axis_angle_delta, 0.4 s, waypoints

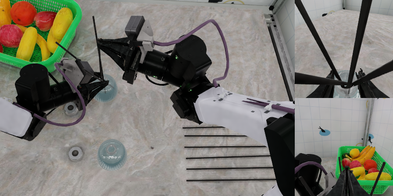R 360 37 251, 35 94 7, 94 -35 4, 3. L 378 54 75, 51 -84 -21, -85 -52 1, 29. Camera 4 -5 708, 45 -9 -89, -3 -100 9

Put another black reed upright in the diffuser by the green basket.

right position: -0.1 0.8 -1.3; rotation: 0.01 0.50 0.86 1.8; gripper: 0.0
left rotation: 0.07 0.58 0.81 0.1; gripper: 1.8
